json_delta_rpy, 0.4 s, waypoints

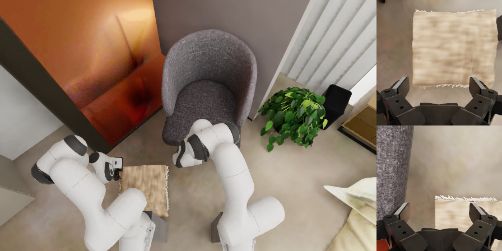R 472 -3 543, 10 11 -99, -99 -7 -11, 85. L 358 460 512, 7 -16 -98, -100 -8 -6, 85. Camera -82 -36 1961, 48 2 -88, 1 -100 -2

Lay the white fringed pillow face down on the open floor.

{"done": true}
